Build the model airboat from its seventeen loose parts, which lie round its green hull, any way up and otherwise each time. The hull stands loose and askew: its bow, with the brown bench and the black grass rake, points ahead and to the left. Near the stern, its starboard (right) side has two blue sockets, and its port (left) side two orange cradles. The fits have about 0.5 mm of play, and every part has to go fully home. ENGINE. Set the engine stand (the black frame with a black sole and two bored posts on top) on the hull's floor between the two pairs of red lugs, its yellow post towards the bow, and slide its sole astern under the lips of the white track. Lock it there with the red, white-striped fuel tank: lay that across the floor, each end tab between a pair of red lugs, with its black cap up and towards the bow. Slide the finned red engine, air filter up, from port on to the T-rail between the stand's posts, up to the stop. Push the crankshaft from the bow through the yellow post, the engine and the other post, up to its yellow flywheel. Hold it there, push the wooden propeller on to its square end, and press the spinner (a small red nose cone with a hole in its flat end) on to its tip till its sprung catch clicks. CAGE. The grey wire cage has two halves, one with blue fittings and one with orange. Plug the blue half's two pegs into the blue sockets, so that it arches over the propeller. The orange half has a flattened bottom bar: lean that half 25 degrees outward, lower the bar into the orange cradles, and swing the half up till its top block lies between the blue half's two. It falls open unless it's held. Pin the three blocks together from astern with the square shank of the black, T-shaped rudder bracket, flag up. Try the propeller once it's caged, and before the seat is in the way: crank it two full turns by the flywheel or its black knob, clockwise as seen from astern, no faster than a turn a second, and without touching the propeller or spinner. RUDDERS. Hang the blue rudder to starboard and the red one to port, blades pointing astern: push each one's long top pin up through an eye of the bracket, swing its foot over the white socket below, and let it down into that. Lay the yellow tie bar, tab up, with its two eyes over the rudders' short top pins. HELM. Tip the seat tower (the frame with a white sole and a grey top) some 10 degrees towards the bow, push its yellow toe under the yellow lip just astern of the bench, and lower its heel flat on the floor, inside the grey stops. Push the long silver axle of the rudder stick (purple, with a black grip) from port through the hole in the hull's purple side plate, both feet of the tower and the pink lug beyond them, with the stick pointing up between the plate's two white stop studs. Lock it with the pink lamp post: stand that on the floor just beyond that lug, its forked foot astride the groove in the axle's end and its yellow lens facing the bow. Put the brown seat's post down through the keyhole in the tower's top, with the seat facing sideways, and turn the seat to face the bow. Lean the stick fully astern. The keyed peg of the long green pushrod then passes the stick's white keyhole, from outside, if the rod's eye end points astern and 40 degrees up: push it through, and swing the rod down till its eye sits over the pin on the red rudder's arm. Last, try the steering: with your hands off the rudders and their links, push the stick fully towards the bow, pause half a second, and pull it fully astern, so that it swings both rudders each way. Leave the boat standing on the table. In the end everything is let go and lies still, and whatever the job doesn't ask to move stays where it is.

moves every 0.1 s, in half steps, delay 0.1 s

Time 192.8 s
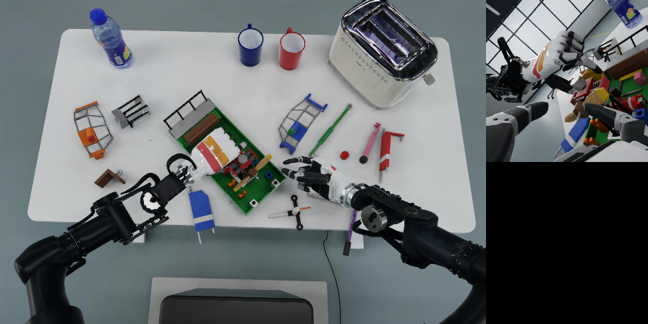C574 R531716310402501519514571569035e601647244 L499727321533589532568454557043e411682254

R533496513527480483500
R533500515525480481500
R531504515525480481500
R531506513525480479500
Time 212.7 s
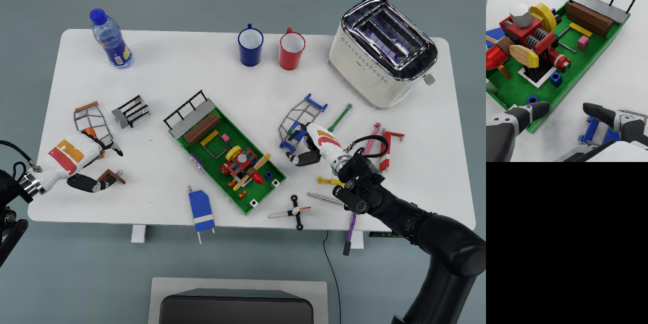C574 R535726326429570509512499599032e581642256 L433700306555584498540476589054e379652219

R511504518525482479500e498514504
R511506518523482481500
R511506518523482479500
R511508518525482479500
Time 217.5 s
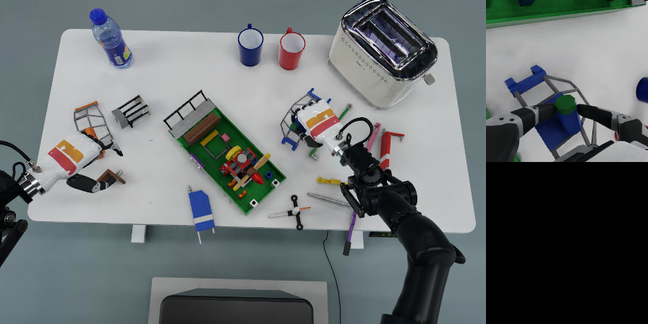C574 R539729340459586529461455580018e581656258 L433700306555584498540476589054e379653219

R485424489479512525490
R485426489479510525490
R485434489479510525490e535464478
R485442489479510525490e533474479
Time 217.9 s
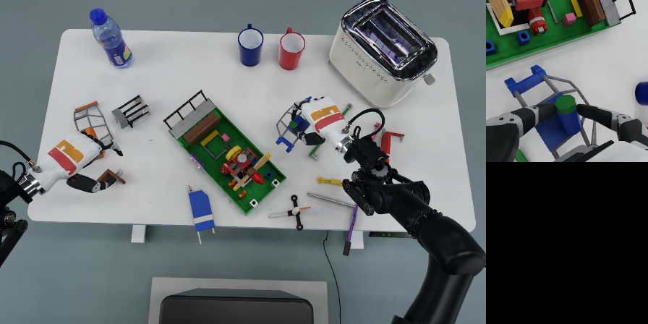C574 R536716337446582519476463590018e586647255 L433700306555584498540476589054e379653219

R487452487477508527490
R487460487477508527490
R487464487477506525490
R485466487477504525490
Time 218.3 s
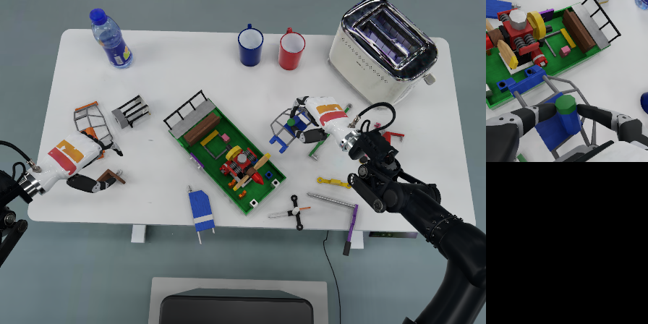C574 R533708334432572509488476596018e591644252 L433700306555584498540476589054e379653219

R485466487477504525490
R485468487475504525490
R487468487475502525490
R487470489477502523490
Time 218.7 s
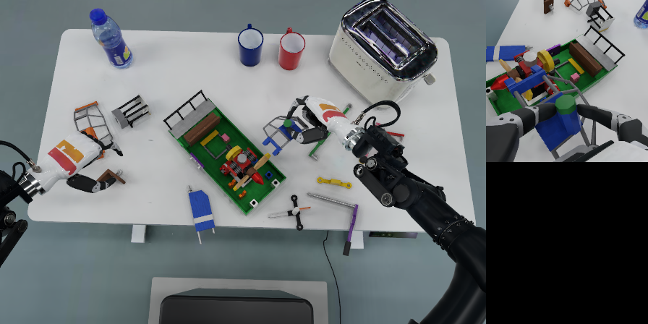C574 R531703331421561500493491599018e593642251 L433700306555584498540476589054e379653219

R490478490477502523490
R487484489477500525490
R489498486475500525490
R489506486475498525490
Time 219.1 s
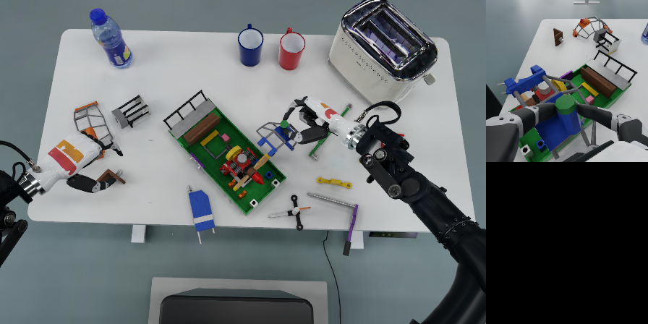C574 R528700328410543490493510599018e593644250 L433700306555584498540476589054e379653219

R483512483477498525490
R481514483481498521490
R483512485487498515490
R485508489494500508490e504518498
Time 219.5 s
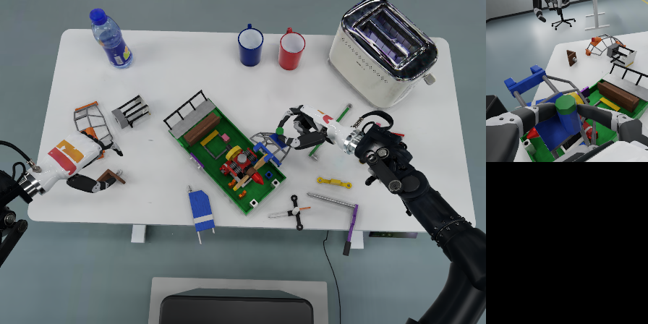C574 R526702325406529484490522597018e593648251 L433700306555584498540476589054e379653219

R486506491e506512496
R487506489
R490506490
R490506490
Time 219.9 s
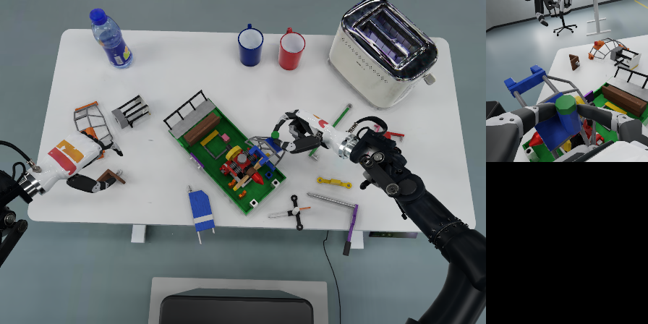C574 R523703323405526484490523597018e594650251 L433700306555584498540476589054e379653219

R490506490
R492504492
R496502496
hold
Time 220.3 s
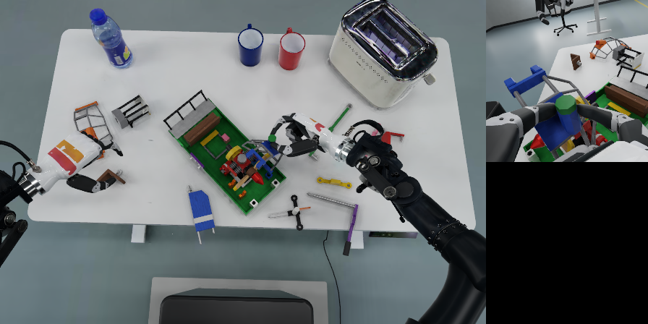C574 R522705322405526484490523597018e594650251 L433700306555584498540476589054e379653219

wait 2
R500504498
R500508498502500502490
R500512498
R498512498
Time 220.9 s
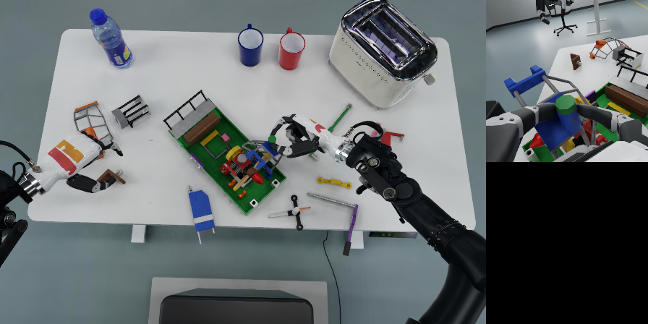C574 R521706322405526484489522597018e594651251 L433700306555584498540476589054e379653219

R498512500
R500514502
R500516500
R500516500
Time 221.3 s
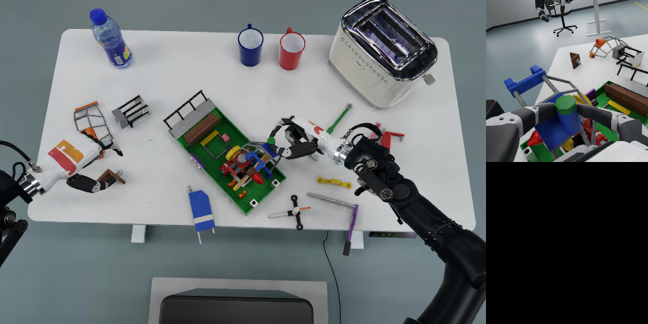C574 R521708322405526484490522597018e594653251 L433700306555584498540476589054e379653219

R500512500
R500512500
R500514500
R500512498
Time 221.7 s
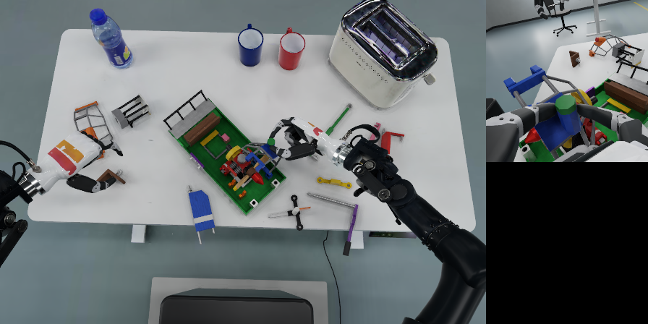C574 R521710322405525484490522597018e593654251 L433700306555584498540476589054e379653219

R500510498
R500510498
R500510498
R500508498
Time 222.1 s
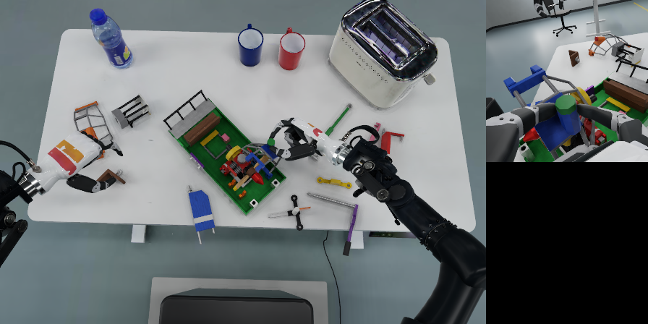C574 R521711322405525484490522597018e593655251 L433700306555584498540476589054e379653219

R500506498
R500504498
R500504498
R500504498
R500504498
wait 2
R500502498500500500524
R500502498500500500524
R500502500500500500519
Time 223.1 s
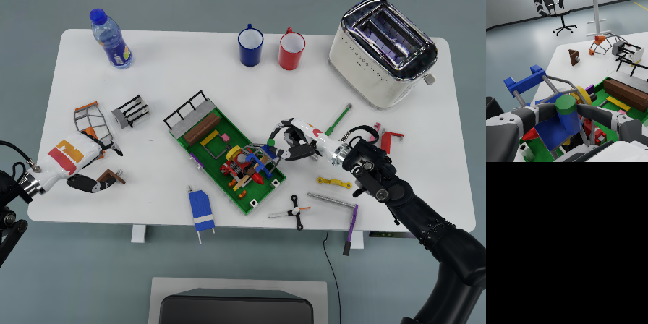C574 R522712321405526484489522597029e593655252 L433700306555584498540476589054e379653219

R500494502500500502505
R500494502
R500496504
R500496504
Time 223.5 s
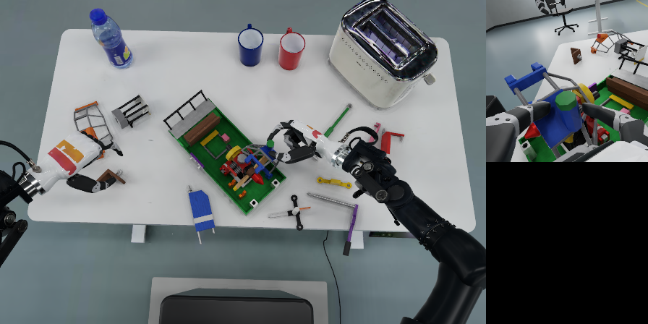C574 R521712321405526483489522597030e593655251 L433700306555584498540476589054e379653219

R512492507 L488498509492488490465
R524486509 L479496517485476483465
R535484513 L471496519483472481484
R537482512 L471496517483474481500
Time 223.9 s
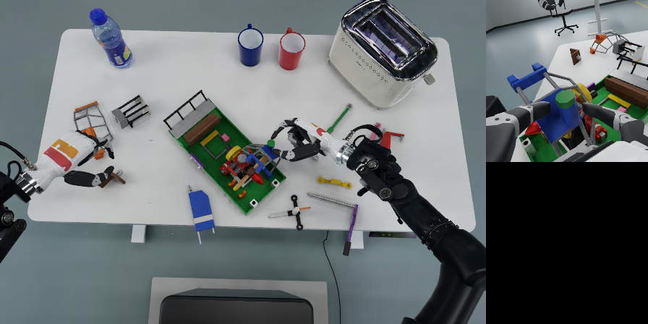C574 R525710323405525483489523597031e594654250 L430699309564577499526480595022e378653218

R550484496511496487500 L469500517483472481500
R561484479521494477500 L469504517483472481500
R565484471523492475500 L469512517481472481500
R563484469521490475500 L469514519483472479500
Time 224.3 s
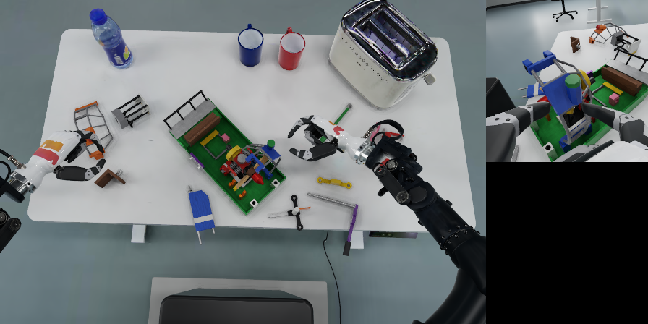C574 R536708320409539483487513598031e599649246 L423699313574567504504491600022e378653218

R563484469521492475500 L473518519483474479500
R563484469523492475500e540472450 L473522517483474479500
R563484467523492475500e540476448 L475522517483472479500
R563484469523492475500 L475524519481472481500
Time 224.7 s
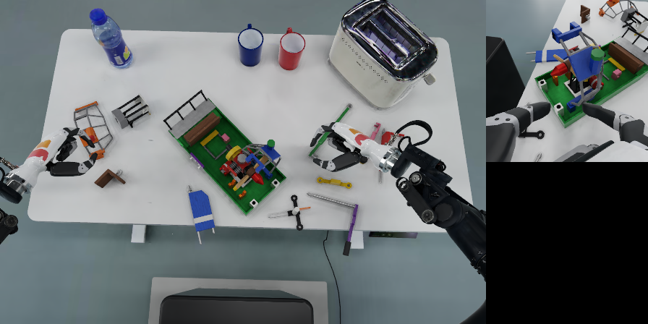C574 R549705313420558485482500598031e606642237 L418703317583555512483504599022e378655218

R563484467523490475500 L475526519481474481500
R563484467523492475500 L475524519483474479500
R563484467523492475500 L475526517483472479500
R561484467523492475500 L473526519483472479500
